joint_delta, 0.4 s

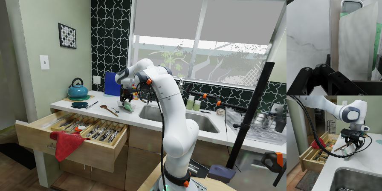R joints -1 30 -26 -85 14 111 -28, 644 -252 68, -3 0 -100, 6 100 0, 76. Camera -120 500 484, 58 -77 -27, -77 -62 11

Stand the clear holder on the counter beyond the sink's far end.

R487508500491509526480460
